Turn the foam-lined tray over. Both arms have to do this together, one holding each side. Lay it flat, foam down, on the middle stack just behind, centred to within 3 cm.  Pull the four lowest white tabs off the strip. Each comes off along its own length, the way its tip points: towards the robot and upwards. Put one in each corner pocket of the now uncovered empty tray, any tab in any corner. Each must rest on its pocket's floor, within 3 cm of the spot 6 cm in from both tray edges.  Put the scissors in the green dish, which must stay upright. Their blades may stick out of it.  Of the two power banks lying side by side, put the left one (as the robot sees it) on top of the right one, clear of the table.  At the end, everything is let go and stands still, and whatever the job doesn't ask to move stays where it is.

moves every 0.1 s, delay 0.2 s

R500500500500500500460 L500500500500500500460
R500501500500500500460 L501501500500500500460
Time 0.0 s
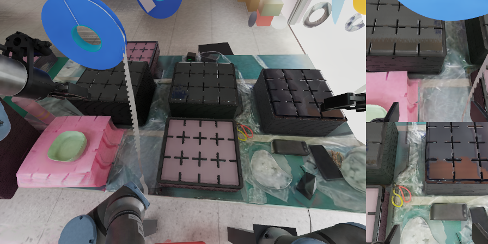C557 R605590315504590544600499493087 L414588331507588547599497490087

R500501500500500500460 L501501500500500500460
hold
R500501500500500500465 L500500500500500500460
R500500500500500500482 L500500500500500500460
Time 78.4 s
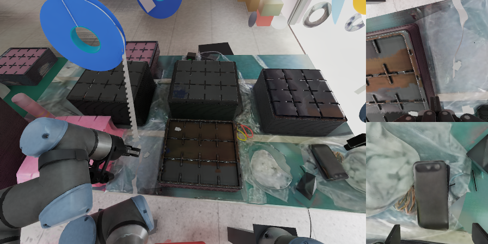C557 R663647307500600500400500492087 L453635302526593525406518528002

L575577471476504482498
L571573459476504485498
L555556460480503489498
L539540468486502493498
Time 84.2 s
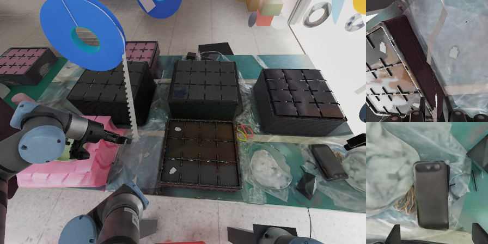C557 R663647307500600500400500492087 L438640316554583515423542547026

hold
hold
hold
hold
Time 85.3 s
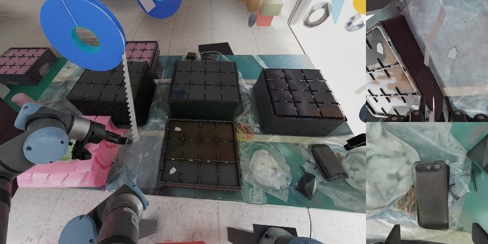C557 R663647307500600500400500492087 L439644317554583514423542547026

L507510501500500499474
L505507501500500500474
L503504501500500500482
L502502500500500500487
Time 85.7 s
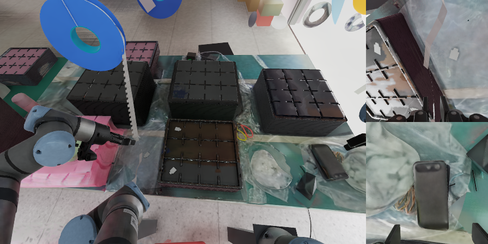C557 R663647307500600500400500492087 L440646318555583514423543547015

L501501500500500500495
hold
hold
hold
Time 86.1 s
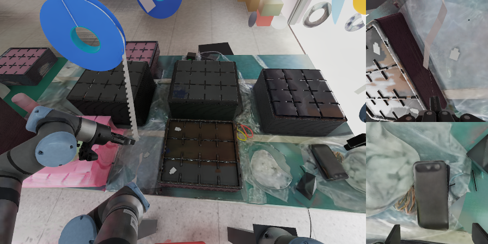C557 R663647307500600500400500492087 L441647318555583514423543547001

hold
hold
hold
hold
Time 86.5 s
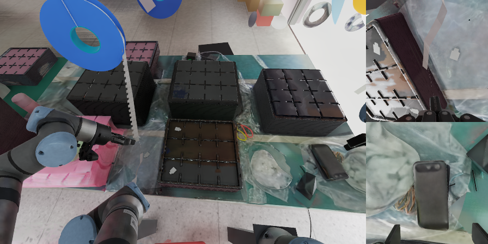C557 R663647307500600500400500492087 L441647318555583514423543547001

L492492490501497505498
L484485480501493509498
L478475466502488515498
L474467456502484519498
L497462464502481523498
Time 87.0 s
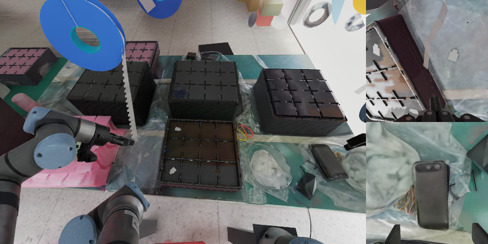C557 R663647307500600500400500492087 L440646316552584516421540546001

L521459474503480524498
L530465485502484519498
L530472493503489513498
L524480497502494507498
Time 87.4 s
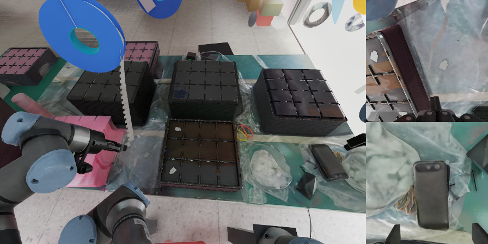C557 R663647307500600500400500492087 L438638307533592523409524534001

L518486499502497504498
L514490500
L512492501
L510494501
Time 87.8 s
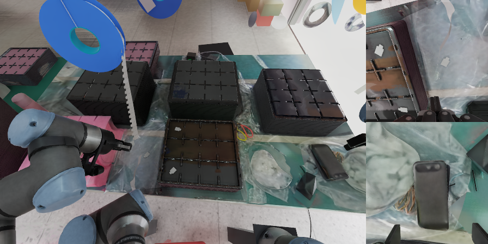C557 R663647307500600500400500492087 L445632306523594526405516528001

L509494501
L508495501
L507495501
L506496500
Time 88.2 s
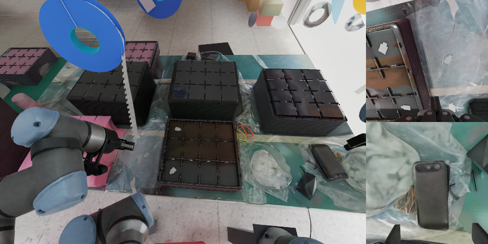C557 R663647307500600500400500492087 L447630306523594527405515528001

L505496500
L504497500
L504497501
L504497501
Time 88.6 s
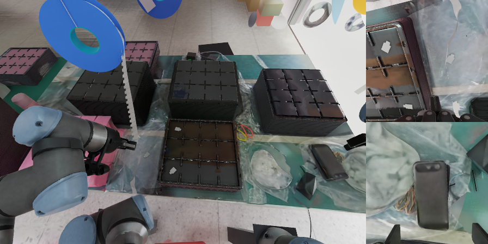C557 R663647307500600500400500492087 L449630306523594527405515528001

L504497501
L503497501
L503497500
L503498500
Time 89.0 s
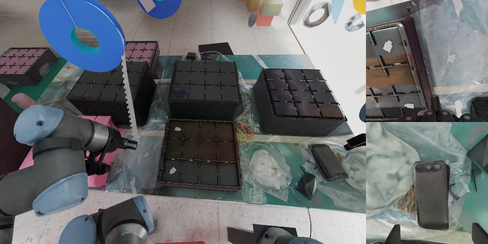C557 R663647307500600500400500492087 L450629306523594527405515528001

L503498500
L503498501
L503497501
L503497501
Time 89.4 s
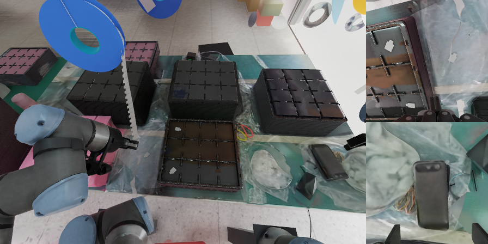C557 R663647307500600500400500492087 L451629306523594527405515528001

L503497501
L502498501
hold
hold
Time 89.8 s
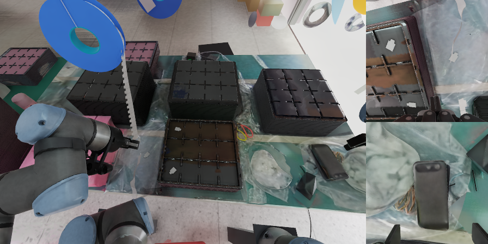C557 R663647307500600500400500492087 L452628306523594527405515528001

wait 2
L503500502500501499498
L512501506499505498498
L528504512498510496498
L548509518497517493498
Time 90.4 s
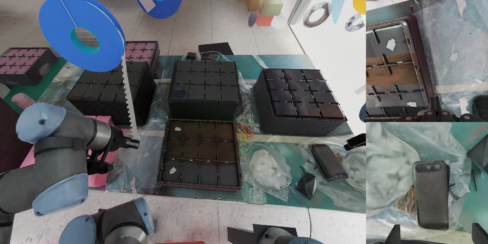C557 R663647307500600500400500492087 L452628306523594527405515528001

L570515522496523491498
L593524521494528489498
L614534514493533488498
L632544501491536487498
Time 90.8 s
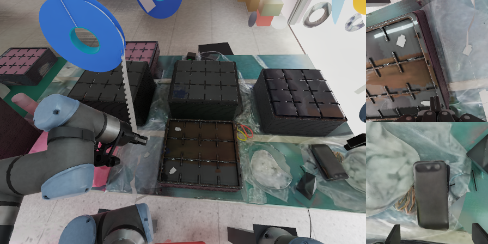C557 R663647307500600500400500492087 L462630311530593521410520539001

L606538495492528490498
L614546480491529490498
L617553464490529491498
L593543467492523493498
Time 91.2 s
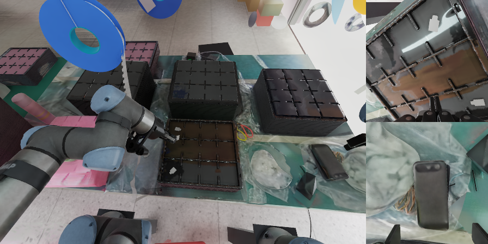C557 R663647307500600500400500492087 L489638314543590506426532560001

L598550454491525494498
L595554443491525494498
L593557434491524495498
L582554433491522496498
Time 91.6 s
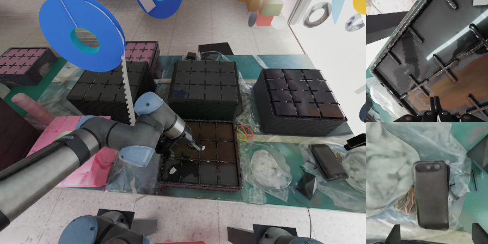C557 R663647307500600500400500492087 L514650306549587489443541571001

L562543443493517497498
L540529460495511498498
L522517475497507499498
L511509487498503499498
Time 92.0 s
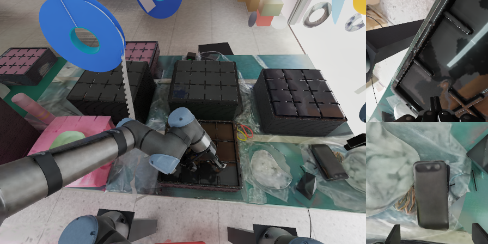C557 R663647307500600500400500492087 L534662292548584474458548577001

L505504494
L502502497
hold
hold
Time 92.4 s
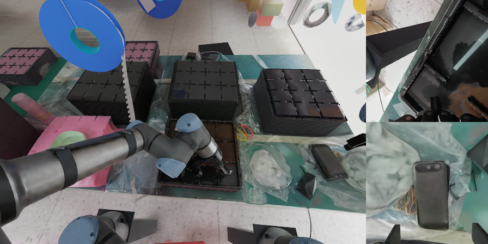C557 R663647307500600500400500492087 L539665287548583471462550578001

hold
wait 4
L500499501501500500525
L500499501501500500525
L500499501501500500525
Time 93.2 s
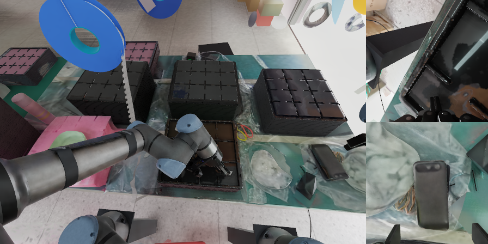C557 R663647307500600500400500492087 L539666287548582470462550578001

L500500501500500500525
L500500500500500500515
hold
hold
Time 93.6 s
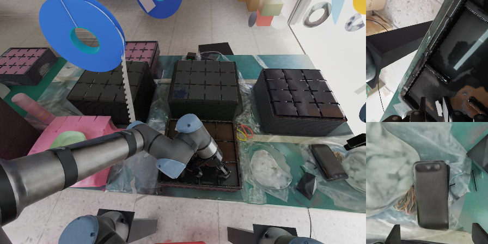C557 R663647307500600500400500492087 L539665287548583471462550578026

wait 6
L500491500
L500482500
L481468500504507499505
L463457499509513498505
L445450499513519498509
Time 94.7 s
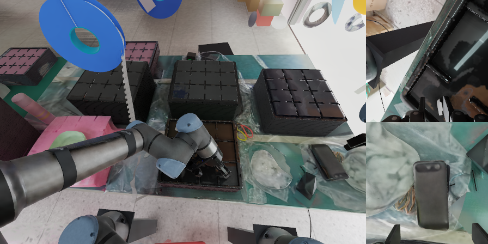C557 R663647307500600500400500492087 L539664287548583470462550578026

L433445498515523497509
L426444497516525497511
L442457497513520498508
L440457497513520498506
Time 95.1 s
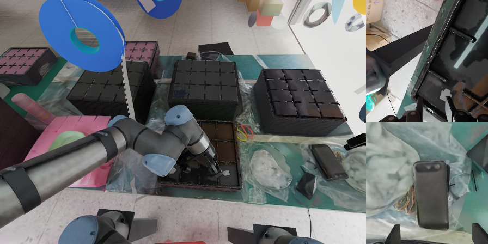C557 R663647307500600500400500492087 L527652287545584471474543587032

L439455497514521498508
L433451497515523497505
L446460498512519498500
L462472498509513498500
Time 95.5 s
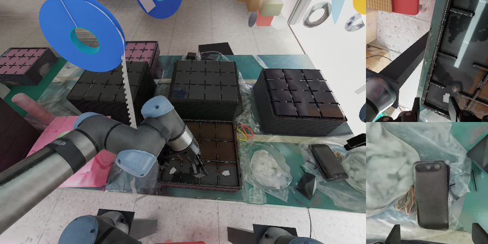C557 R663647307500600500400500492087 L512642286542587473491533594040

L478484499505508499500
L489492499503504500500
L495496500
L497498500
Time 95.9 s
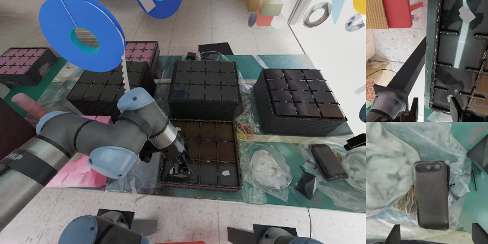C557 R663647307500600500400500492087 L502634285540588475504525597043

hold
hold
hold
hold
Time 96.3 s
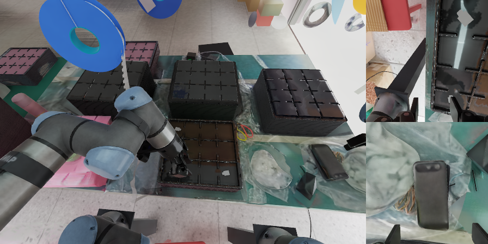C557 R663647307500600500400500492087 L501633285539589476505524597043

hold
L499501502
L494502506
L485503513501502500500
L474505520503504500500
L462507526504506501500
L451508531505508501500
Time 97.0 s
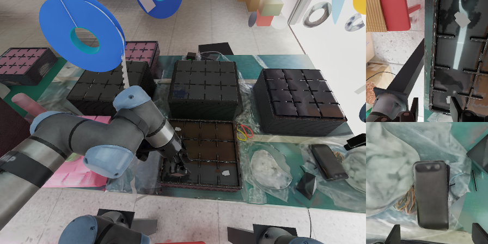C557 R663647307500600500400500492087 L499633286539589476506524597043

L440509534505509501500
L430510534505511501500
L422510533505512500500
L415509529505513500500
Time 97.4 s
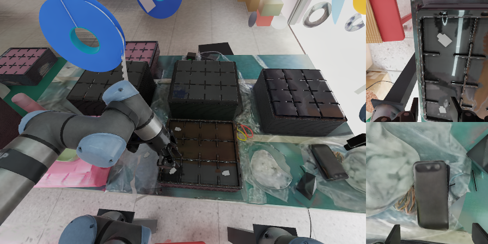C557 R663647307500600500400500492087 L488635293537590477511520597043

L411509523504514499500
L409507516504515498500
L409506509503516497500
L412505502502516496500
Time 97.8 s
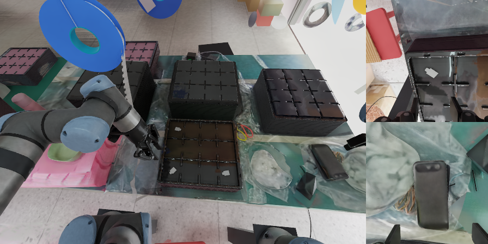C557 R663647307500600500400500492087 L468638301535591477521516596043

L416504495502516495500
L421502490501515494500
L428501485501514493500
L436500483501513492500
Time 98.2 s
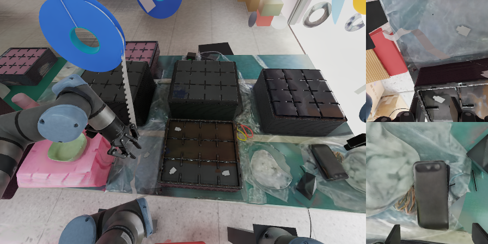C557 R663647307500600500400500492087 L447639302534591475534513593043

L446499481501512492500
L455499482501510492500
L465498484501508494500
L475499488501506495500
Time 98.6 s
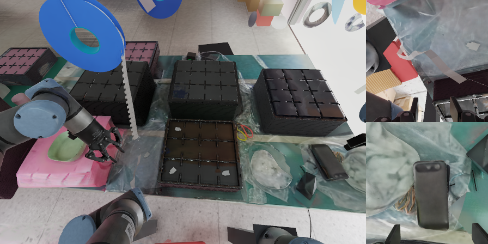C557 R663647307500600500400500492087 L431639298536589472545510589043

L485499492501504497500
L492499495500502498500
L496499497
L498500498
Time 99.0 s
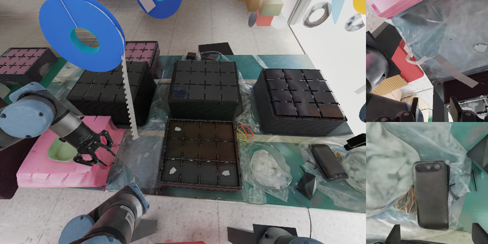C557 R663647307500600500400500492087 L424639295539587471550507586043

L499500499
hold
hold
hold
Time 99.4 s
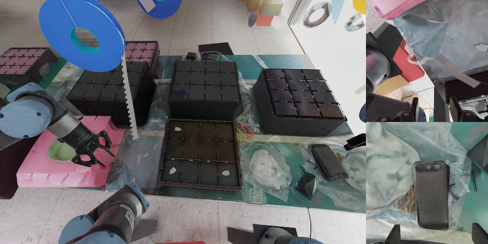C557 R663647307500600500400500492087 L423639295539587470550507586043

hold
L501504504
L502515515501502500500
L506533530502504499500
L514553545503506499500
L524572555503508498500
L536587559503509498500
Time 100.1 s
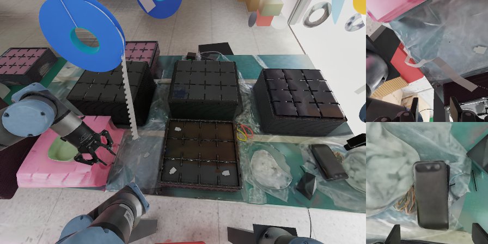C557 R663647307500600500400500492087 L423642298539587470552506585043

L546595556503510497500
L553595547503510497500
L552585535503509497500
L544567523502507498500
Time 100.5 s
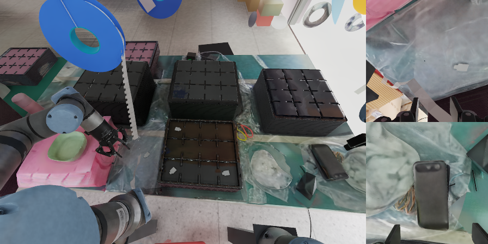C557 R663647307500600500400500492087 L430661312538587470558503582043

L531544513501505498500
L519526506
L511514502
L506507501
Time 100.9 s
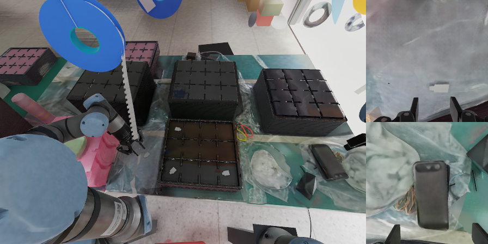C557 R663647307500600500400500492087 L440678319538587469563500578043

L503503500
L502502500
hold
hold
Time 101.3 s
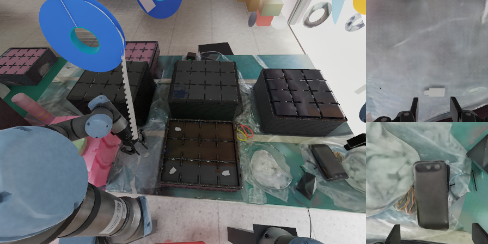C557 R663647307500600500400500492087 L442681319538587468564500577043

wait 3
L500500499
L501501499
L501501499
L501502499
L502502499
L502503499
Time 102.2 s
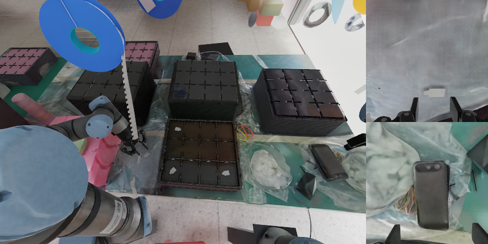C557 R663647307500600500400500492087 L443681319538587468564500577043

L502503498
L502503498
L502503498
L502503499
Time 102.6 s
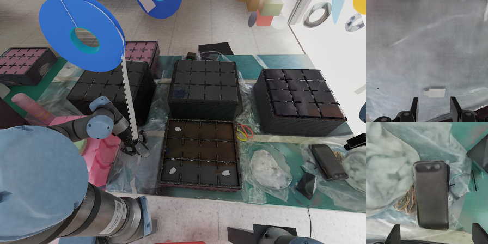C557 R663647307500600500400500492087 L443682319538587469564500577043

L502503499
L503503499
L503503498
L503503498
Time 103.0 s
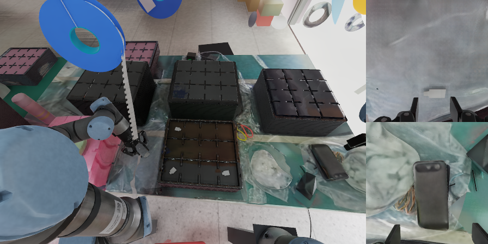C557 R663647307500600500400500492087 L443682318538587469564500577043

L503503498
L502503498
L502503499
L502503499
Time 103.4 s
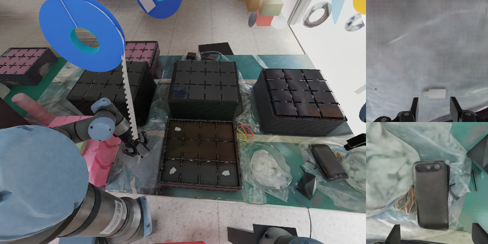C557 R663647307500600500400500492087 L444683318538587469564500577043

L502503499
L502503499
L502503498
L502503498
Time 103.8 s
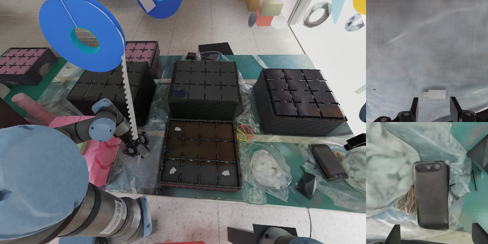C557 R663647307500600500400500492087 L445684318538587469564500577043

L503503498
L503503498
L503503498
L502502499
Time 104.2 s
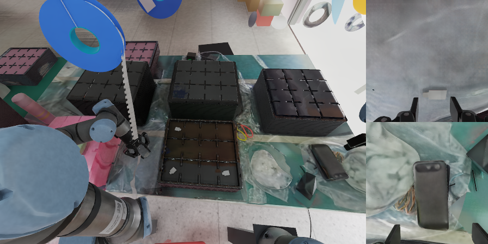C557 R663647307500600500400500492087 L445684317538587469564500577043

L502502499
L502503499
L502503499
L502503499
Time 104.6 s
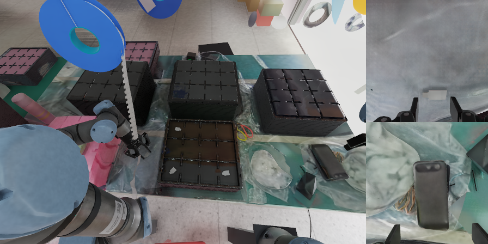C557 R663647307500600500400500492087 L446685317538587469564500577043

L502503499
L501502499
L501502499
L500502500
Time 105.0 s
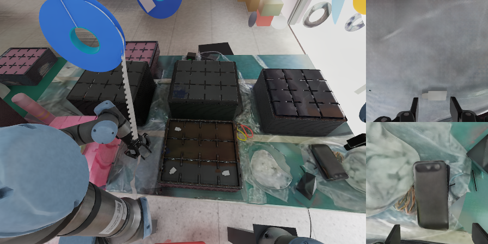C557 R663647307500600500400500492087 L446686317538587469564500577043

hold
L500502500
L500502500
L500502500
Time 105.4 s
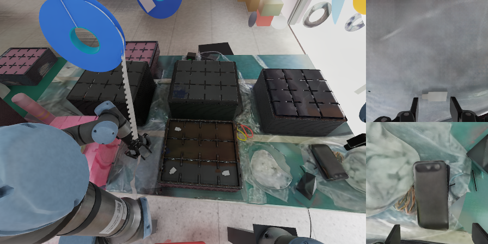C557 R663647307500600500400500492087 L446686317538587469564500577043

L500502500
L500502500
L500502500
L500500500
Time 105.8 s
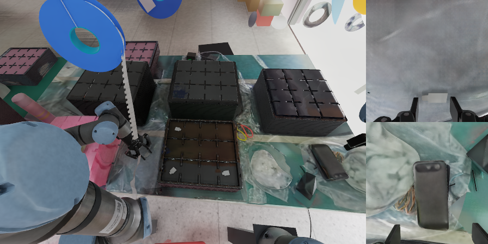C557 R663647307500600500400500492087 L446687316538587468564500577043

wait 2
L500498500
L500497499
L499496499
L499495499
L499496500
L499497500
L499497501
L499498501
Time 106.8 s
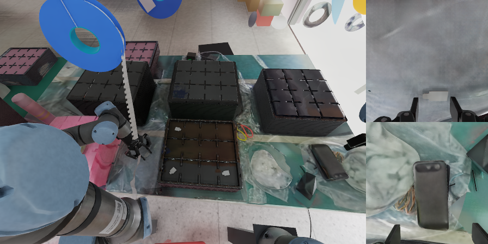C557 R663647307500600500400500492087 L446686316538587468564500577043

L499498501
L499499501
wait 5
L500501500
L501501501
L501502501
L501502501
L501502501
L501502501
L501502501
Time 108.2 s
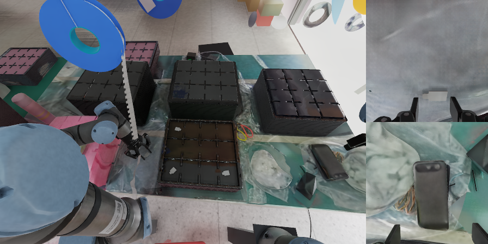C557 R663647307500600500400500492087 L446686317538587469564500577043

L501502500
L501502500
L501502500
L501502499
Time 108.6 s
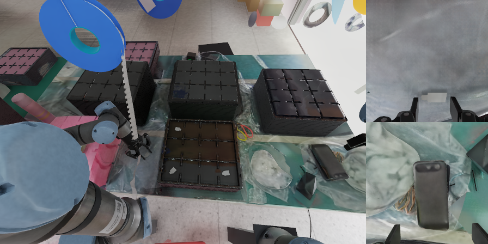C557 R663647307500600500400500492087 L446686317538587469564500577043

L500502499
L500502499
L500500500
hold
